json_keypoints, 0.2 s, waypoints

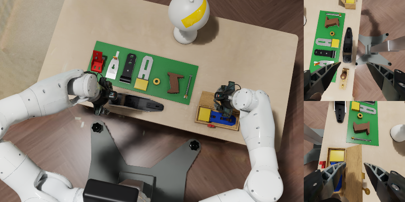R 494 -306 121, 17 35 -92, 98 -1 17, 56. L 376 137 202, 2 -25 -97, -100 -6 -1, 70. Camera 163 -93 1413, 20 5 -98, 20 -98 -1
{"right": {"points": [474.1, -348.5, 231.1, 456.7, -305.9, 114.0, 531.3, -306.4, 127.2]}, "left": {"points": [373.9, 167.1, 318.4, 331.4, 134.5, 201.9, 421.6, 140.0, 202.4]}}

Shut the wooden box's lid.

{"right": {"points": [476.8, -342.0, 229.4, 460.6, -300.8, 111.6, 535.0, -301.4, 125.5]}, "left": {"points": [373.9, 167.1, 318.6, 330.9, 134.5, 202.1, 422.2, 140.0, 202.7]}}
